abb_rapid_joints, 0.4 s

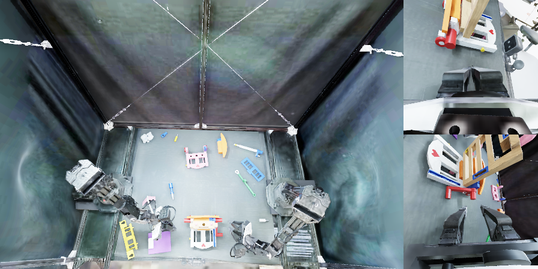R joints 59 16 39 -70 69 86, -155 -156 70, 50 72 -49, 67 4 74, 33. L joints -36 4 57 -39 -29 -4, -175 120 54, -21 -77 -60, -94 -2 35, 0. Camera -262 9 1215, 47 -1 -88, 2 -100 2
T_ROB_R: MoveAbsJ [59.1,15.5,39.3,-69.7,68.8,85.7], vmax, fine, tool0;
T_ROB_R: g_MoveTo 32.7;
T_ROB_L: MoveAbsJ [-35.6,4.5,57.1,-38.5,-28.6,-3.9], vmax, fine, tool0;
T_ROB_L: g_MoveTo 0.0;

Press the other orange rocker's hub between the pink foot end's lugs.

T_ROB_R: MoveAbsJ [59.3,14.8,39.1,-69.6,68.9,85.7], vmax, fine, tool0;
T_ROB_R: g_MoveTo 34.2;
